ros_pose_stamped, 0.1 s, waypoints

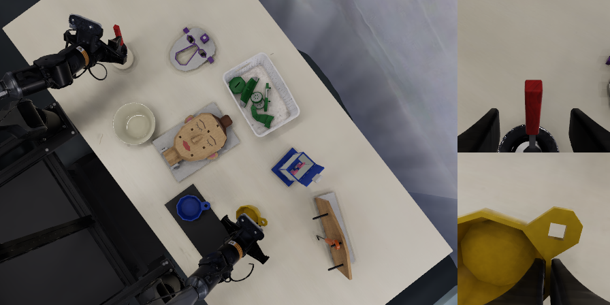R 312 -314 71, 58 -5 -81, 16 -97 17, 4. L 307 343 177, 60 36 -71, 51 -86 -1, 45. Camera 348 -131 1175, 3 3 -100, 80 -60 0
right_pose: {position: {x: 0.3124, y: -0.3141, z: 0.0709}, orientation: {x: 0.947, y: 0.105, z: 0.299, w: 0.058}}
right_gripper: {position: 0.0038}
left_pose: {position: {x: 0.3069, y: 0.3434, z: 0.1768}, orientation: {x: -0.892, y: -0.245, z: -0.365, w: 0.104}}
left_gripper: {position: 0.0445}

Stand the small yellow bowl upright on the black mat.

right_pose: {position: {x: 0.2663, y: -0.3046, z: 0.0635}, orientation: {x: 0.980, y: 0.040, z: 0.194, w: 0.003}}
right_gripper: {position: 0.0000}
left_pose: {position: {x: 0.3067, y: 0.3443, z: 0.1770}, orientation: {x: -0.893, y: -0.245, z: -0.364, w: 0.102}}
left_gripper: {position: 0.0450}
